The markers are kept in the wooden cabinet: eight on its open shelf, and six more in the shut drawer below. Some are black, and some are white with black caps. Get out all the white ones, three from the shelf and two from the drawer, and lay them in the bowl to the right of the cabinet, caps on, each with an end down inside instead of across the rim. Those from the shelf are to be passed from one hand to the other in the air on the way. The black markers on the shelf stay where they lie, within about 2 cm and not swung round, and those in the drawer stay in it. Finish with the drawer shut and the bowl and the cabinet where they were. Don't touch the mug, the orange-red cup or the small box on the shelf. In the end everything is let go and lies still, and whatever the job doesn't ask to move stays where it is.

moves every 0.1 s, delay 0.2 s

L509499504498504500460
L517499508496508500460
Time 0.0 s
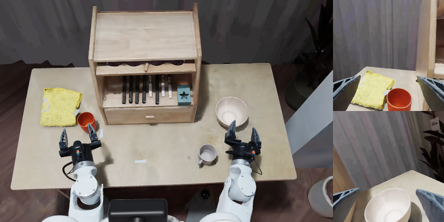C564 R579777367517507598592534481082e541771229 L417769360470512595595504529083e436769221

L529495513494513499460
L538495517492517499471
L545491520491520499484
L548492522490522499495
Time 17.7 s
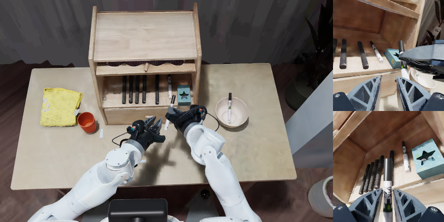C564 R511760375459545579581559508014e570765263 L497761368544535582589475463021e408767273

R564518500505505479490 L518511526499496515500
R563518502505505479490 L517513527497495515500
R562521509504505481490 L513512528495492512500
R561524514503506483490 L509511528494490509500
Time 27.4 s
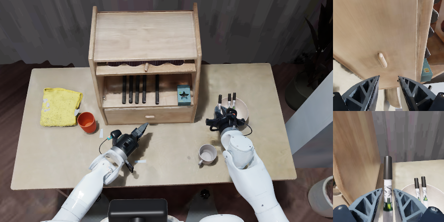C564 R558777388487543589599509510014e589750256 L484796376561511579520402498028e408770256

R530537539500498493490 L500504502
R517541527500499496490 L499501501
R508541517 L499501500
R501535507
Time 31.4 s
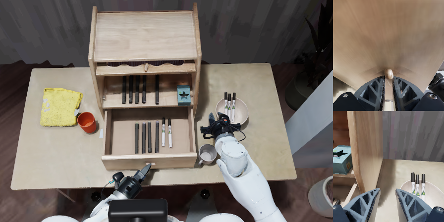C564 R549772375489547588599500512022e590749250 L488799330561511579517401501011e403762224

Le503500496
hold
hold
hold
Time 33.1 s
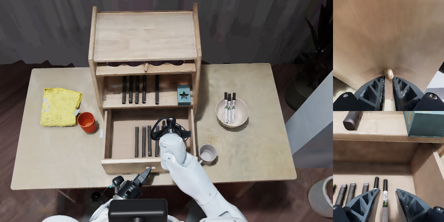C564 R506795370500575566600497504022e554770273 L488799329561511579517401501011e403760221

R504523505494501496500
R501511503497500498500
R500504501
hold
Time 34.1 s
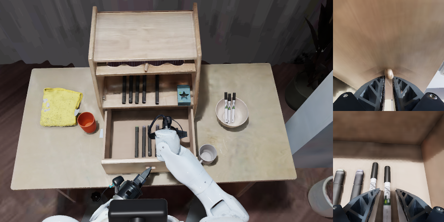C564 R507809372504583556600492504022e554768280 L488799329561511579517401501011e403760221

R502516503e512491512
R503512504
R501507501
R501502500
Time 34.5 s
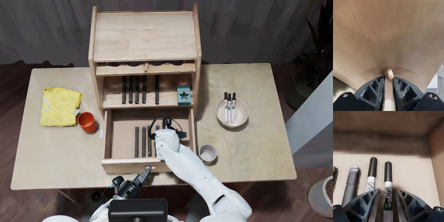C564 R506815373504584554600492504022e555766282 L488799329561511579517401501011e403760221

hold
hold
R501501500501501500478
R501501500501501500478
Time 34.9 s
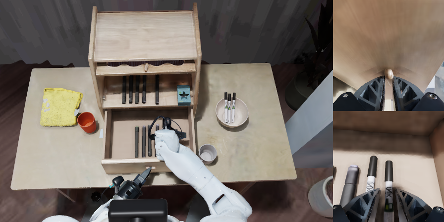C564 R506816373505584554600492504022e556766283 L488799329561511579517401501011e403760221

R501501500500500500487
R500501499500500500487
R500501499500500500487
R500490498
R500480496
R499461495505500501490
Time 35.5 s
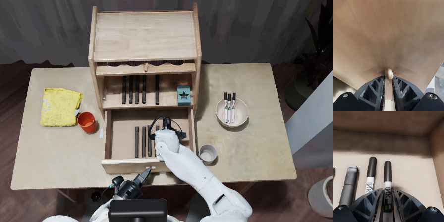C564 R507815373505584554600491504013e556766282 L488799329561511579517401501011e403760221

R499449492509499501490e515496497
R500441490515499503490e525493491
R501436491521499505490
R504437491520499510490
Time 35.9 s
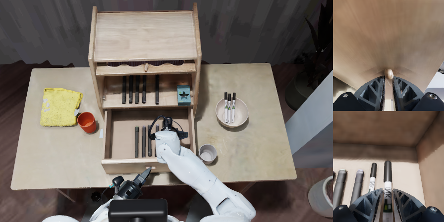C564 R508797370504577564600493503013e561765279 L488799329561511579517401501011e403760221

R507437493517499514490
R529447501514500511490
R545460505513500507490
R559480509509502500490e542473468
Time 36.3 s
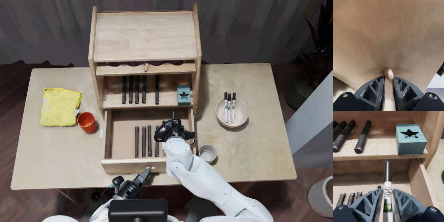C564 R512773368491559580600509505013e575760272 L488799329561511579517401501011e403760221

R563494511506502495490e535471469
R564503514505502494490
R565506516505503494490
R563510521504504495490
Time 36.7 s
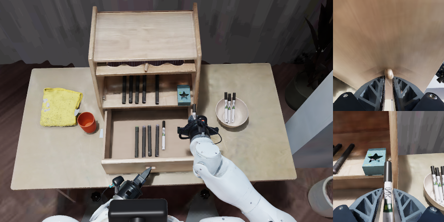C564 R535769373493550586600506505013e590749262 L488799329561511579517401501011e403760221

R561512525504505495490
R557516530504506497490
R553518533503507498490
R550519536503507499490e488517513
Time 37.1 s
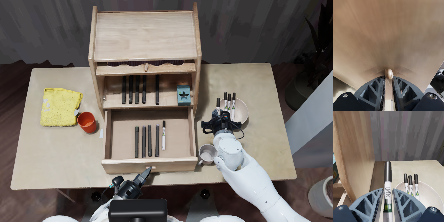C564 R558774383500545589600500499013e596741259 L488799329561511579517401501011e403760221

R547519538504507500490e485520518
R545524538504508501490
R542528538504507500490
R525535528502504500490
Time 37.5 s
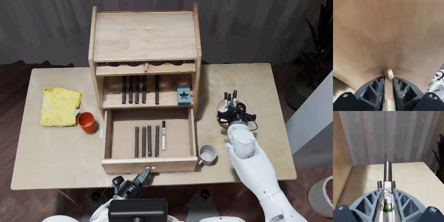C564 R578783398510541591599500490013e591747264 L488799329561511579517401501011e403760221

R510539518
R501532509
R501522504
R501508503
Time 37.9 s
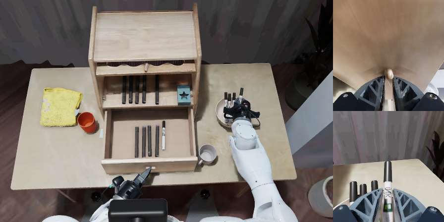C564 R584798406513540591599500486013e585752271 L488799329561511579517401501011e403760221

R499501502
R499497503
R499497502
R499497502
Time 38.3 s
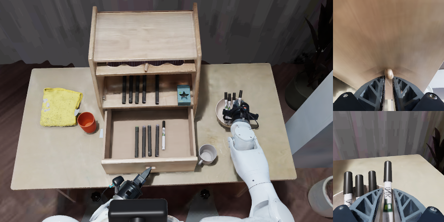C564 R584801406513540591599500486013e584753272 L488799329561511579517401501011e403760221

R499497502
R499498502
hold
hold
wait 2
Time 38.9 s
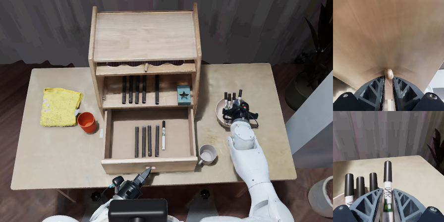C564 R584800407513539591599500486013e583753273 L488799329561511579517401501011e403760221

R500500500500501500514
R500500500500501500508
R499500500500500500505
hold
hold
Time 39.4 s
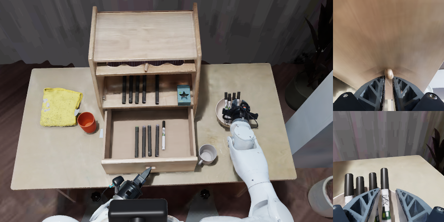C564 R584800407513539591599500486022e583753273 L488799329561511579517401501011e403760221

hold
hold
R501490496
R501480492
R497467484
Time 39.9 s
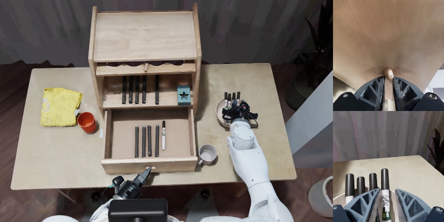C564 R584799406513539591599500486021e585752271 L488799329561511579517401501011e403760221

R491459478499498500500
R474463472499494500500
R460471468498491500500
R449482465496489500500
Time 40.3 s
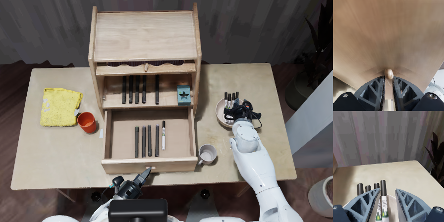C564 R580784398511539591599500488021e591747264 L488799329561511579517401501011e403760221

R449483466497489500500e507492480
R446486467496490500500e502499485
R446488469496492500500
R442489474496494501500
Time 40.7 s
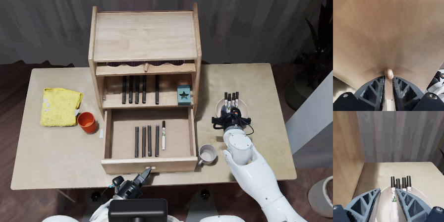C564 R560777384498545589600499503021e594744258 L488799329561511579517401501011e403760221

R439493478495495502500
R435495484495497502500
R435496488495499502500
R432498491495500503500
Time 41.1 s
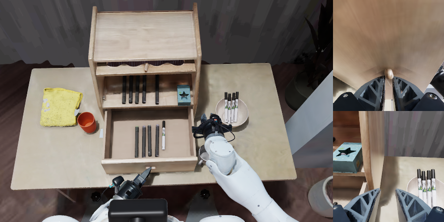C564 R538774374494551586600499507021e588751260 L488799329561511579517401501011e403760221

R432500494495501503500
R434512496492502503500
R439523497489502502500
R457541501485502501500
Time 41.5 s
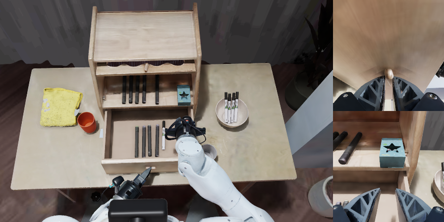C564 R512776371495559581600502504021e569764269 L488799329561511579517401501011e403760221

R473554505483502501500
R490556507484502500500
R496550507485501499500
R500536505489501499500e497495516
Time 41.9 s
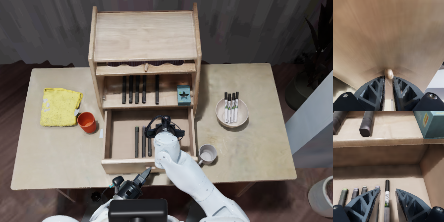C564 R500792371497573568600504501021e553769276 L488799329561511579517401501011e403760221

R500525504493501500500e502494514
R502512503497501499500
R500505501
hold
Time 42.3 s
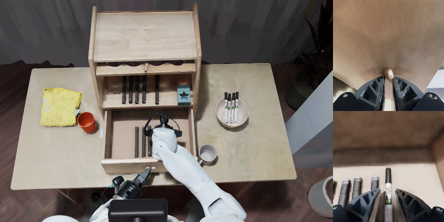C564 R500806373499582558600502499021e551768281 L488799329561511579517401501011e403760221

hold
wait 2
R499508501498500499500
R500516502497500498500
R500519503497499498500
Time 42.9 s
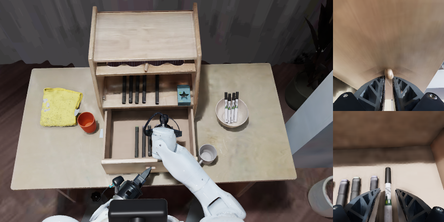C564 R500807374499582557600502499021e551768281 L488799329561511579517401501011e403760221

R501519503
R500516502e506496507
R501514501e507495506
R502507502
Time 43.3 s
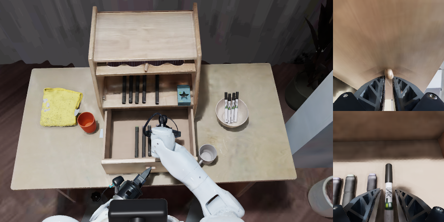C564 R499814375500584555600501499021e550767283 L488799329561511579517401501011e403760221

R501503501
hold
hold
hold
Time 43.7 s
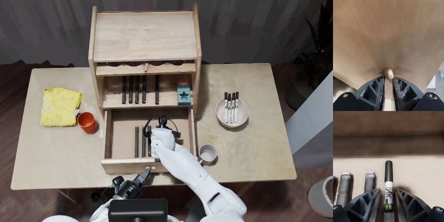C564 R499816375500584555600500499021e552767284 L488799329561511579517401501011e403760221

R501500500500500500479
R501500500500500500479
R501500500500500500488
R500500500500500500488
R500500500500500500488
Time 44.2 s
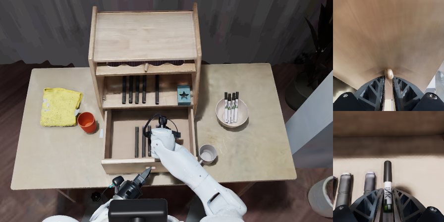C564 R499816375500584555600500500013e552767284 L488799329561511579517401501011e403760221

R500488498
R500477495500500501490
R499459491505499503490
R500449487510498503490
R500440484516498503490
R501437483520497503490
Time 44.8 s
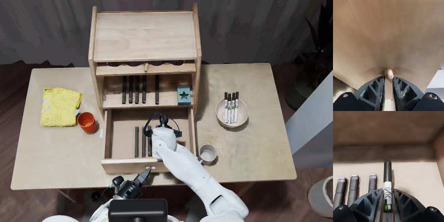C564 R500801372498580560600502500013e555767281 L488799329561511579517401501011e403760221

R507437487519498506490e527495482
R512437492516500508490
R534452501513501504490
R551469505511500501490
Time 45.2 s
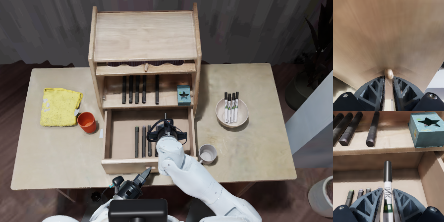C564 R503776367491561578599510503013e567764273 L488799329561511579517401501011e403760221

R565488508508501496490
R568498509505502494490e543470469
R568505512504501494490e537468470
R568507515504501495490
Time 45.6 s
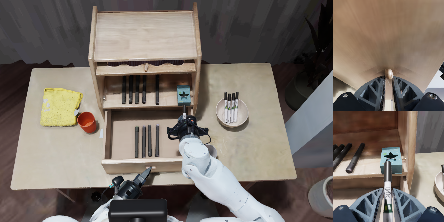C564 R525768371492551586600508505013e584754265 L488799329561511579517401501011e403760221

R565514523504500495490
R559518530504498495490
R551526538503496497490 L499500512
R543528545504495499490 L499500523
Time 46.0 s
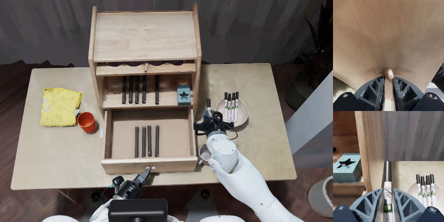C564 R549772381492545589600502508013e594744259 L488799329561511579517401501011e403761222

R536533548504495500490 L499500536
R530537548503495500490 L499500541
R519542535501497500490 L499500545
R511545523 L499500547
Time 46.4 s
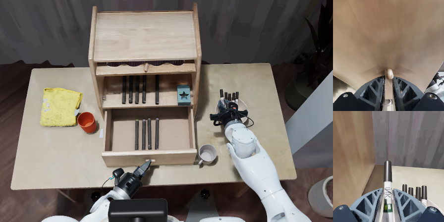C564 R563785400483540590598500518013e592745265 L488799340561511579517401501011e405765229

R502538511e481518512 L499500548
R501527505e486513506 L499500548e518513531
R501512502 L499500548e519511532
R501504501 L499500547
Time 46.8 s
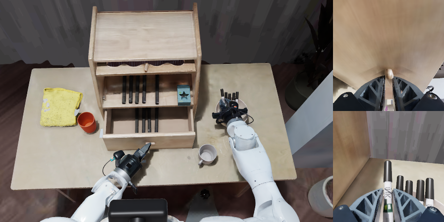C564 R565799406483540590598500519013e586751272 L487799359561511579517401501011e410770242

L499500544
L499500540
L499500532
L499500526
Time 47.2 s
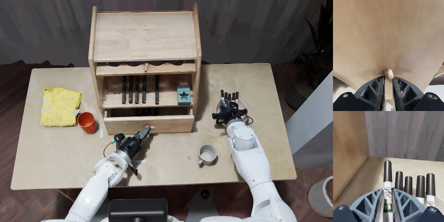C564 R566800406483540590598500518013e585752273 L486798376561511579517401501011e415773254

L499500518
L500500513
L500500507
L500500504
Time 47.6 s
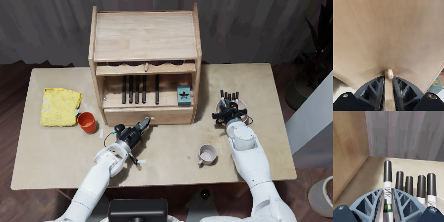C564 R565800406483540590598500518013e585752273 L486798383561511579517401501011e417773261

hold
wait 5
R500500500501500500514 L500500500500500500518
R500500500501500500508 L500500500500500500518
R500502499500500500506 L500500500500500500514
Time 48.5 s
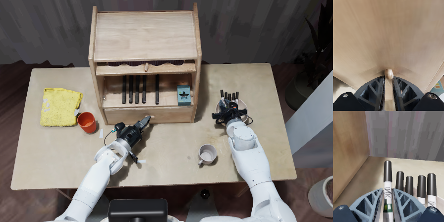C564 R565800407483539591598500518014e585752273 L486799385561511579517401501013e418773263

R500501499
hold
hold
hold
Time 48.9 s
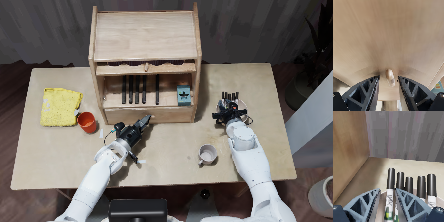C564 R565800406483539590598500518021e585752272 L486799385560511579517401501027e417773262

R500491496 L498500494
R500482493 L495500488
R501468486 L490498481
R500460480 L487495478
R500460468 L482491476
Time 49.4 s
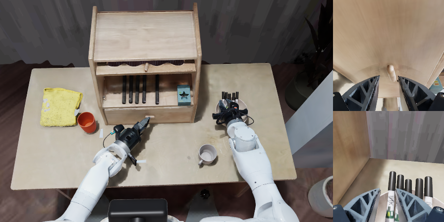C564 R565794403483540590598501518021e589748268 L484799381561511579517401501027e415772258

R499465457 L479487475
R498476455 L481487478
R498483458 L486489481
R499490468e510477475 L490491486
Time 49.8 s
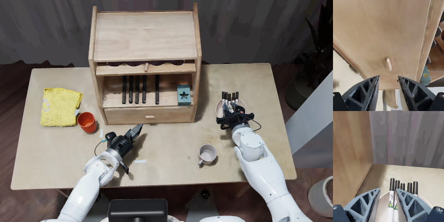C564 R566779389483539591598500518021e598738257 L476795371560511579517401501027e409771249

R499493478e504488481 L493493490
R500497489 L496496495
R500498497 L499499497
Le504501497
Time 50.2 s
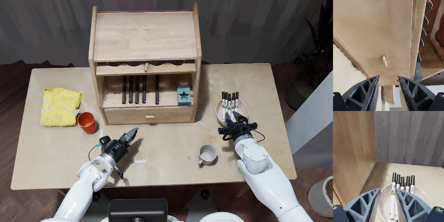C564 R566776379483539590598500519021e601730249 L473793367560511579517401501027e405769244

hold
hold
hold
hold
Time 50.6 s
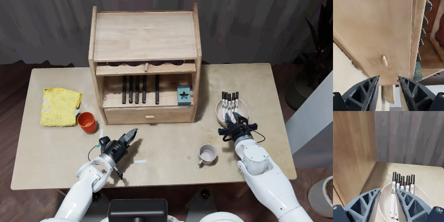C564 R566776379483539590598500519021e602730248 L473793367560511579517401501027e406769244

hold
hold
hold
hold
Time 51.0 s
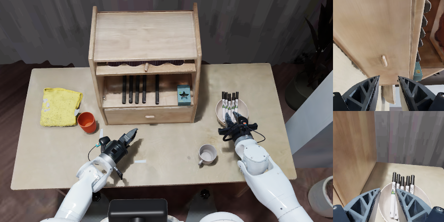C564 R566776379483539590598500518021e602730249 L473792367561511579517401501027e406769244

hold
hold
hold
hold
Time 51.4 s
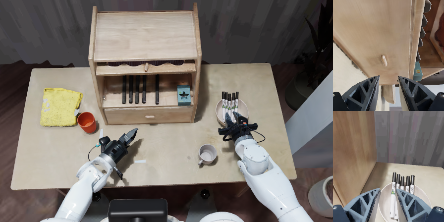C564 R566776379483539590598500518021e602730249 L473792367561511579517401501027e406769243

hold
hold
hold
hold
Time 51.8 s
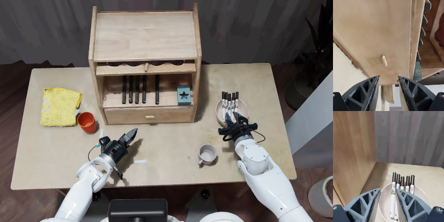C564 R566776379483539590598500518021e602730249 L473792367561511579517401501027e406769243

done
